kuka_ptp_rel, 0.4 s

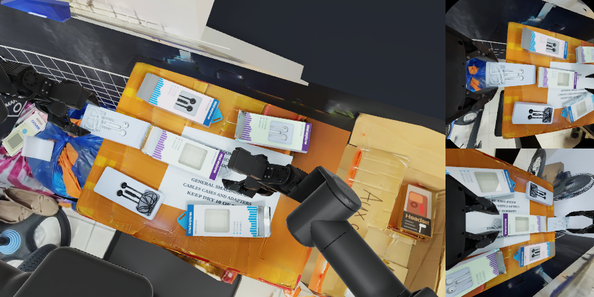R joints -93 -59 106 -118 -49 30 39, 392 -75 48, -5 57 -82, 100 9 0, 49. L joints -83 90 -92 -127 27 38 -57, 350 318 50, 7 -35 -94, -98 -18 0, 72. Camera 246 -118 1001, 19 9 -98, 44 -90 0

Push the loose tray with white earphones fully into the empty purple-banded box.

R: PTP_REL {A1 2.15, A2 1.09, A3 1.00, A4 1.92, A5 1.42, A6 -1.92, A7 -0.95}
R: GRIP(45.3)
L: PTP_REL {A1 -0.47, A2 -3.95, A3 0.69, A4 -3.03, A5 1.93, A6 7.25, A7 2.37}
L: GRIP(56.7)
